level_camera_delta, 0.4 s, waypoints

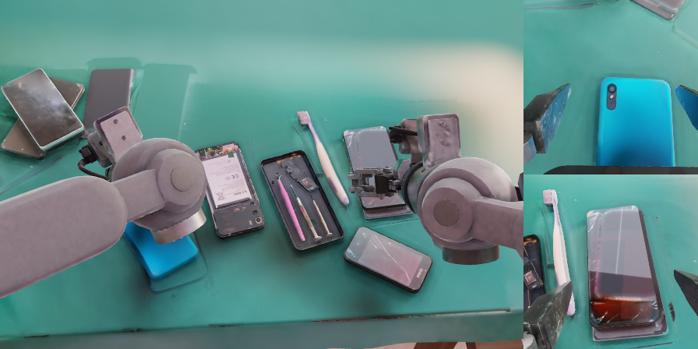R 184 794 561, -9 74 66, 99 0 14, 88. L -213 798 542, -37 76 53, 82 0 58, 88. Camera 853, 0 82 57, 100 0 0

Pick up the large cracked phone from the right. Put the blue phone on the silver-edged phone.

R500500500500500500501 L566501431500503500501
